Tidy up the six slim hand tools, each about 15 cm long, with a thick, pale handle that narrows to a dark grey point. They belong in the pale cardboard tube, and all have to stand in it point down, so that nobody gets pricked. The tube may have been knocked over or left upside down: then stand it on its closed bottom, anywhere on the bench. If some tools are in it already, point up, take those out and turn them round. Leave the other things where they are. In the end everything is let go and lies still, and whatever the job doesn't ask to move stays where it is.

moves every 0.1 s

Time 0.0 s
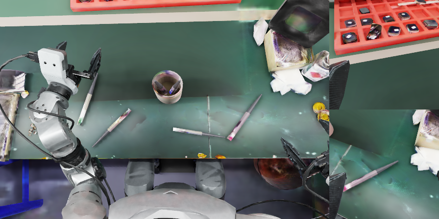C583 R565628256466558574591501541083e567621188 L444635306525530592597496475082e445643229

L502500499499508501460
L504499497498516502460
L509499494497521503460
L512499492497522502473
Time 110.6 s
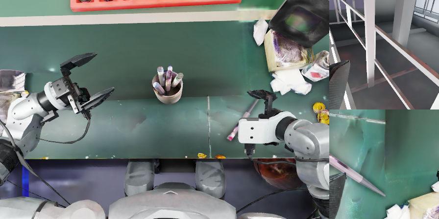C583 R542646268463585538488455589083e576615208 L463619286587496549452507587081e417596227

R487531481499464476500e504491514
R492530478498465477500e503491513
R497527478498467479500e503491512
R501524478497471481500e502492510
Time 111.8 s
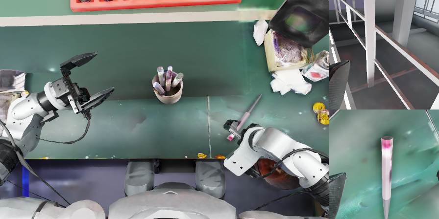C583 R541663253487598512421483559083e578609214 L463619286587496549452507587081e417596227

R499498502
R499499501
hold
hold
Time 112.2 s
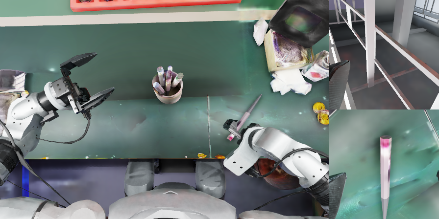C583 R541663254487598512421482559083e578609214 L463619286587496549452507587081e417596227

hold
hold
R499506500501500500460
R499512499501500500460
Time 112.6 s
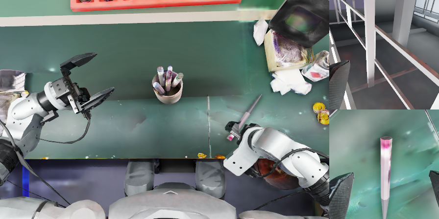C583 R541663254487598513421482558059e578610214 L463619286587496549452507587081e417596227

R498516499500500500468
R500516499500501500486
R499516500500500500495
R500515500
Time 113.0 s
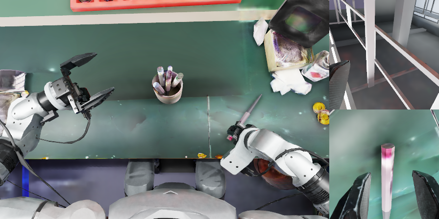C583 R540669254487598513421482559037e577613214 L463619286587496549452507587081e417596227

R500514500
R500512500
R499511501
R500507500
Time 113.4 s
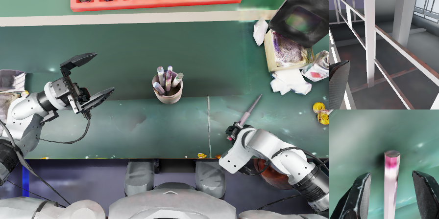C583 R540672254488598513421482558037e576616214 L463619286587496549452507587081e417596227

R500504500500500500491
R499502500500500500491
R500502500500500500468
R500501500500500500471
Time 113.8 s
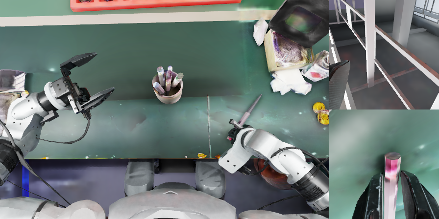C583 R540673254488598513421482558014e576616214 L463619286587496549452507587081e417596227

R500501500500500500486
R500501500500501500488
R500501500500501500488
R500501500500500501488
R500495499
R500488500
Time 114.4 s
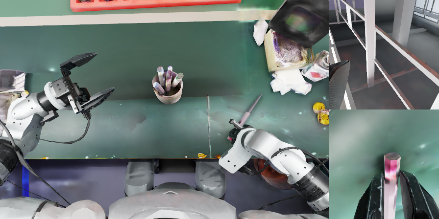C583 R540673254488598514420482558013e576616214 L463619286587496549452507587081e417596227

R499486500
R497484500
R498483500
R499484500
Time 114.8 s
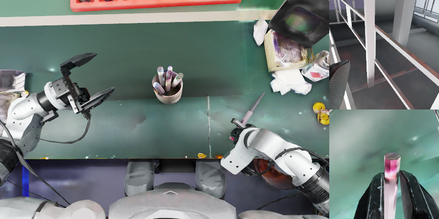C583 R541669254488598514420482557013e577613214 L463619286587496549452507587081e417596227

R498490499
R498495499
R499498499
hold
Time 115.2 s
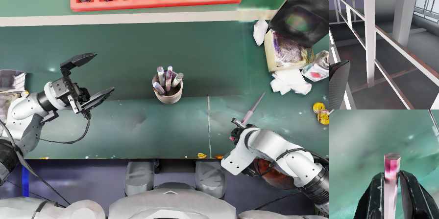C583 R540667254487598514420482558013e578612214 L463619286587496549452507587081e417596227

hold
R500498500
hold
hold
hold
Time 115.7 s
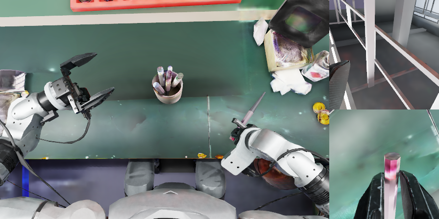C583 R540666254487598514421482558013e578612214 L463619286587496549452507587081e417596227

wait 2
R498499502500502501490e499502501
R492495509501505505490e498504503
R483488519504510512490e497508505
R475480529506515518490e496511506
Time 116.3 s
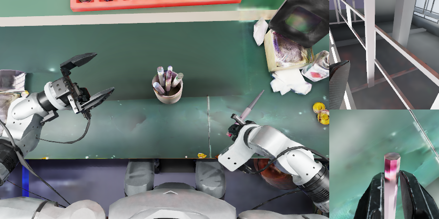C583 R537664257480596517427474563013e577614215 L463619286587496549452507587081e417596227

R470471537506520525490e494514508
R467462542506524530490e492516511
R467454544504526535490e490518513
R468447545502526539490e488518516
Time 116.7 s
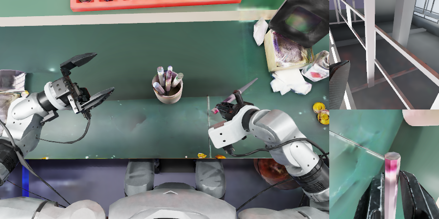C583 R525650272453582533462448576013e574620220 L463619286587496549452507587081e417596227

R470442542500525542490e486518518
R475440538496523544490e484517520
R477439531492520544490e482516521
R479440525489516544490e480514523
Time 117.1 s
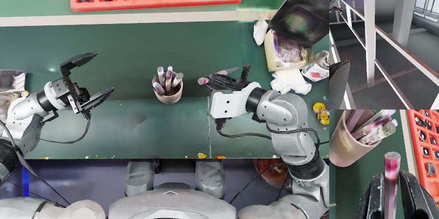C583 R515629285427551546514445582013e568626227 L463619286587496549452507587081e417596227

R481444516486511542490e478512523
R482450509484505539490e478510523
R482455502483500535490e478507522
R482460497483496530490e478505521
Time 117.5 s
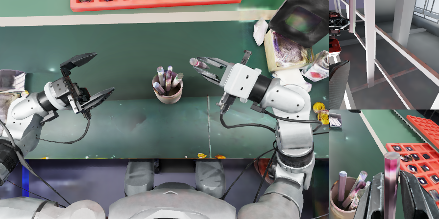C583 R508612287413520545539473588013e560630234 L463619286587496549452507587081e417596227

R482466492484493526490e479503519
R484472490486491521490e481502516
R486478489489491516490e484500513
R489483490492492511490e488499511
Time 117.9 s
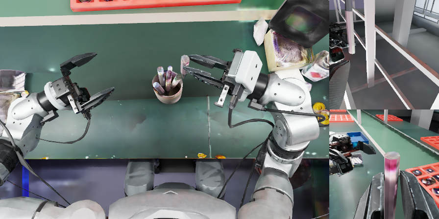C583 R503602284406503534534497594013e554631240 L463619286587496549452507587081e417596227

R492489493495495507490e492499507
R495494497498497503490e495499505
R496496499
R496497499
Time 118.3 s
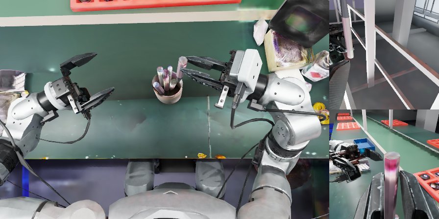C583 R502601283405500532532501595013e553631241 L463619286587496549452507587081e417596227

R497497500
R497497500
R497497500
R498499500
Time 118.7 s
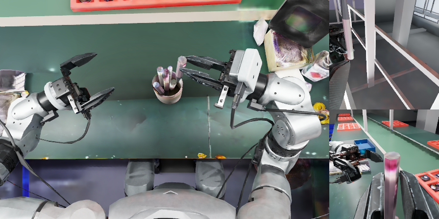C583 R501600283405500532532501595013e553631241 L463619286587496549452507587081e417596227

hold
hold
hold
hold
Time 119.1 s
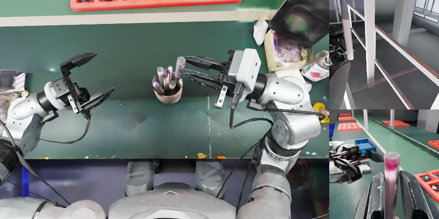C583 R501600283405500531531501595013e553631241 L463619286587496549452507587081e417596227

hold
hold
hold
hold
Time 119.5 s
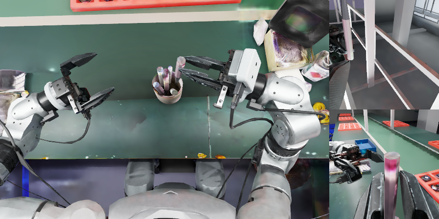C583 R501600283405500531531501595013e552631241 L463619286587496549452507587081e417596227

hold
hold
R499506501
R498512502500500501490
R498516503
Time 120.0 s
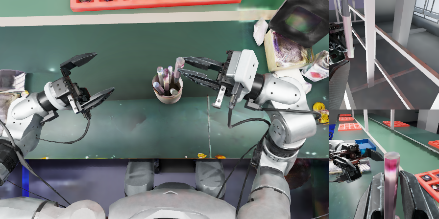C583 R501601283405499531531501595013e552632240 L463619286587496549452507587081e417596227

R498515503500500501490
R499515502
R500516502500500501490
R500517501
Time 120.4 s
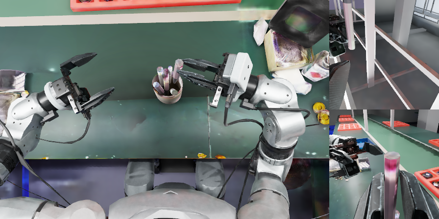C583 R500608284405498531531502595013e552635236 L463619286587496549452507587081e417596227

R500516501500500502490
R500516500
R500516500
R500516500
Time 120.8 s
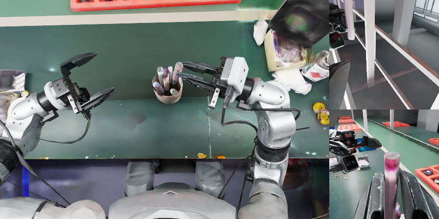C583 R500614285405496531531502595013e551637232 L463619286587496549452507587081e417596227

R500515500
R500515499
R500516499
R500517499
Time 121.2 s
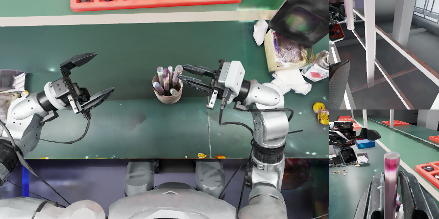C583 R500619285405497531531502595013e550639229 L463619286587496549452507587081e417596227

R500516499500500501490
R500510498
R500508498
R500509498
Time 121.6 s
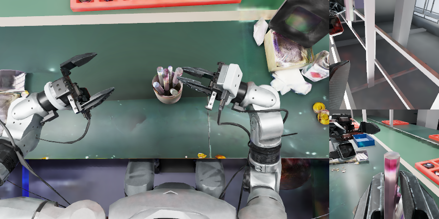C583 R501623285405496531531502595013e549640227 L463619286587496549452507587081e417596227

R499511498
R499511498
R499509498
R500509498
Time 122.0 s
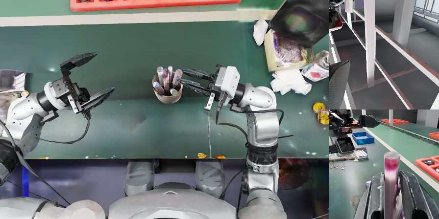C583 R500627285405496532532502595013e548641226 L463619286587496549452507587081e417596227

R500507498
R499506498
R499505498
R499506498
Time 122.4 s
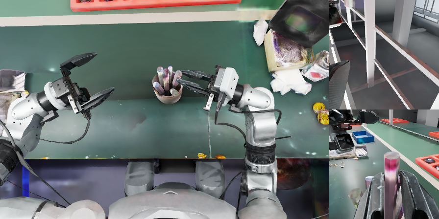C583 R500629285405496532532502595013e548641225 L463619286587496549452507587081e417596227

R500506498
R500506498
R500505498
R499505498
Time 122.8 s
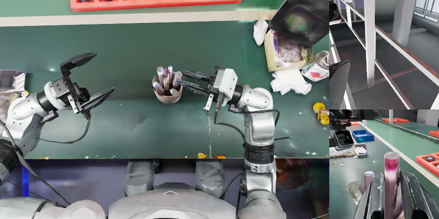C583 R500631285405496532532502595013e547641225 L463619286587496549452507587081e417596227

R499505497
R499506497
R499506497
R499505498
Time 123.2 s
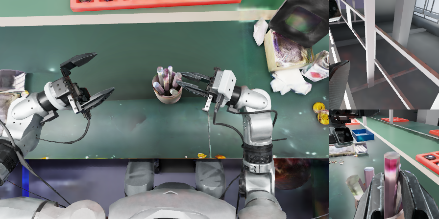C583 R500633285405496532532502595013e547641224 L463619286587496549452507587081e417596227

R500505498
R500503498
R500501498
R499500497
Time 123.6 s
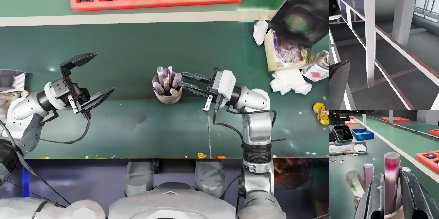C583 R500634285405497532531502595013e547642224 L463619286587496549452507587081e417596227

R499500497
R499499497
R499499498
R499499498
hold
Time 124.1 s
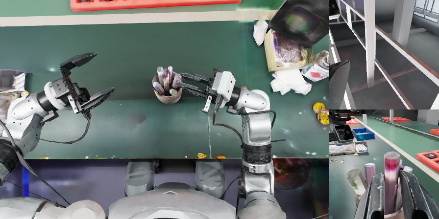C583 R500634285405497531531502595013e547642224 L463619286587496549452507587081e417596227

hold
hold
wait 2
R500499500500500500514
R500499500500500500512
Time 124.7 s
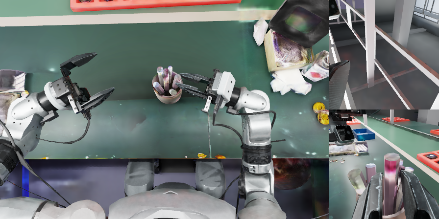C583 R500634284405496531531502595019e547642224 L463619286587496549452507587081e417596227

R500500500500500500508
hold
hold
hold
R506499499
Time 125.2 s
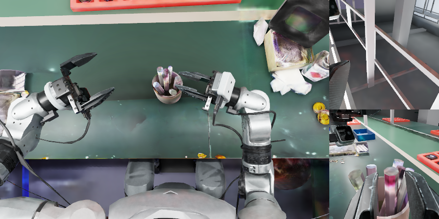C583 R500634284405496531531502595023e547642224 L463619286587496549452507587081e417596227

R512497497
R516496496
R515494496
R513491498501501500500
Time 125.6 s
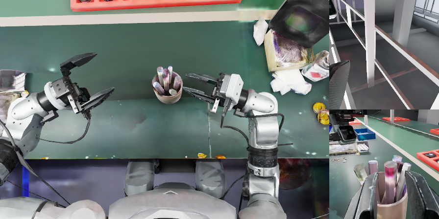C583 R504633283405497531531503595023e549641222 L463619286587496549452507587081e417596227

R511487499502502499500
R510484499503502499500
R510484499503502498500
R509487500502502499500
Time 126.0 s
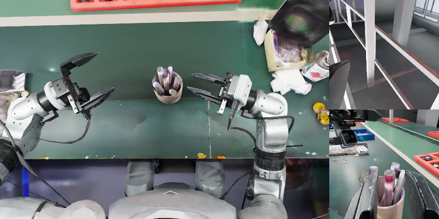C583 R507628282405497532532500595023e552640222 L463619286587496549452507587081e417596227

R509487499500501500540
R510486499499501501540
R511485498499500501540
R511484498499500502526
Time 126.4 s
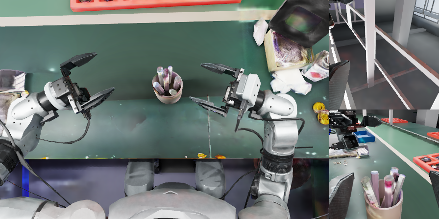C583 R510624281405497532532501595073e554639222 L463619286587496549452507587081e417596227

R510485499499499502513
R506489500
R504494500
R503497501
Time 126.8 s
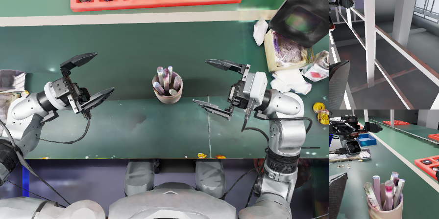C583 R511621281405496531531503595081e555638223 L463619286587496549452507587081e417596227

R503498501
R502498501
R502498501
R502499501
hold
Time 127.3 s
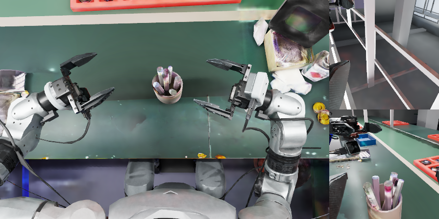C583 R512621281405496531531503595081e555638223 L463619286587496549452507587081e417596227

hold
hold
hold
hold
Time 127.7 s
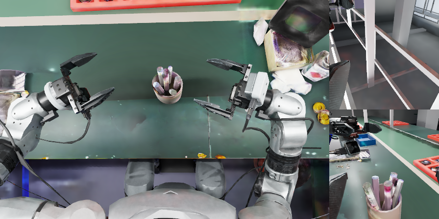C583 R512621281405496531531503595081e555638223 L463619286587496549452507587081e417596227

hold
hold
hold
hold
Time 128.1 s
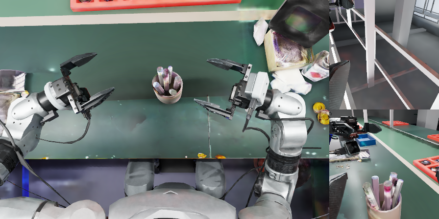C583 R512621281405496531531502595081e555638223 L463619286587496549452507587081e417596227

hold
hold
hold
hold
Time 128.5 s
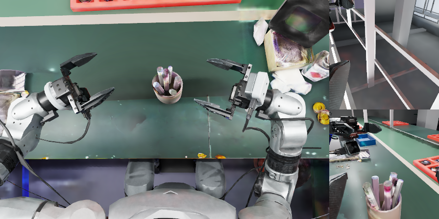C583 R512621281405496531531502595081e555638223 L463619286587496549452507587081e417596227

done
